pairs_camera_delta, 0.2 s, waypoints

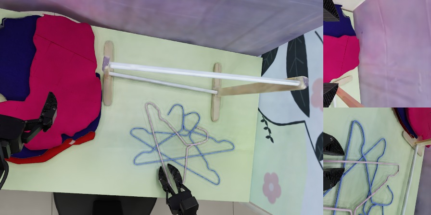R 14 226 935, -39 -72 58, 92 -31 22, 22. L -302 -49 569, 2 -75 66, 95 23 23, 105. Camera 943, 22 -5 -97

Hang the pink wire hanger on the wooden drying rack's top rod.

R: position x=-2 y=+0 z=+4 rotation rx=+0.0 ry=-0.1 rz=+0.0 grip=-3
